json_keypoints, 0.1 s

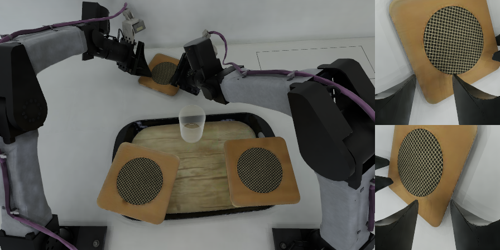R 466 41 30, 65 42 -64, -4 -81 -58, 43. L 515 155 28, 29 -69 -66, -65 -65 39, 49. Camera 72 1 576, 40 1 -92, 1 -100 -1
{"right": {"points": [388.5, -9.3, 105.9, 467.3, 67.1, 48.0, 464.8, 15.7, 11.3]}, "left": {"points": [480.2, 238.4, 107.2, 492.7, 132.9, 41.5, 537.9, 177.6, 14.5]}}

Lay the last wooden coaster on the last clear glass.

{"right": {"points": [383.2, 4.1, 109.2, 473.2, 70.2, 54.8, 461.5, 21.9, 14.5]}, "left": {"points": [477.4, 233.1, 105.5, 486.7, 127.0, 40.1, 532.7, 171.4, 12.0]}}
